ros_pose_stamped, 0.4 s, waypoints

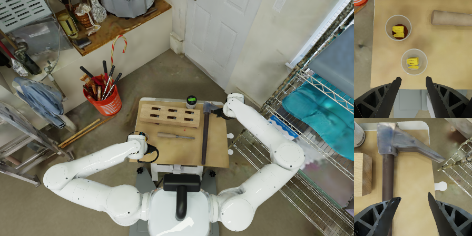R 516 -259 186, 26 -1 -96, -8 -100 -1, 43. L 309 198 139, 25 0 -97, 0 -100 0, 39. Camera -31 25 1220, 45 -1 -89, 3 -100 2
right_pose: {position: {x: 0.5163, y: -0.2595, z: 0.1864}, orientation: {x: 0.990, y: -0.041, z: 0.133, w: 0.002}}
right_gripper: {position: 0.0427}
left_pose: {position: {x: 0.3091, y: 0.1985, z: 0.1387}, orientation: {x: 0.992, y: -0.001, z: 0.125, w: 0.002}}
left_gripper: {position: 0.0392}

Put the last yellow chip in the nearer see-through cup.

right_pose: {position: {x: 0.5163, y: -0.2595, z: 0.1864}, orientation: {x: 0.990, y: -0.041, z: 0.132, w: 0.002}}
right_gripper: {position: 0.0428}
left_pose: {position: {x: 0.2985, y: 0.2039, z: 0.1668}, orientation: {x: 0.991, y: 0.001, z: 0.132, w: 0.000}}
left_gripper: {position: 0.0397}
